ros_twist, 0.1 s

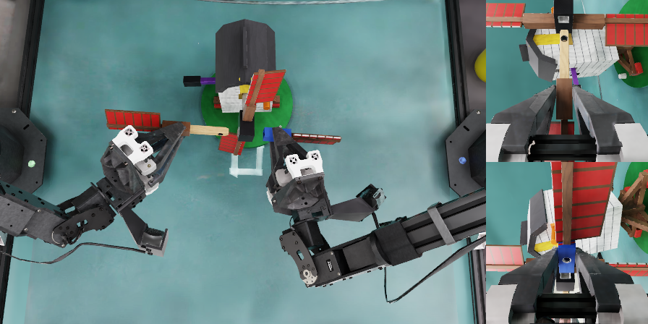R 13 -51 160, 96 25 -13, -16 14 -98, 15. L 11 98 183, 68 -70 -22, -17 15 -97, 16. Camera -165 -11 786, 22 2 -98, 1 -100 -2

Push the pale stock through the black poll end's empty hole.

right_twist: {linear: {x: -0.002, y: -0.003, z: -0.001}, angular: {x: 0.00, y: 0.00, z: 0.00}}
right_gripper: {position: 0.000}
left_twist: {linear: {x: 0.000, y: 0.000, z: 0.000}, angular: {x: 0.00, y: 0.00, z: 0.00}}
left_gripper: {position: 0.000}
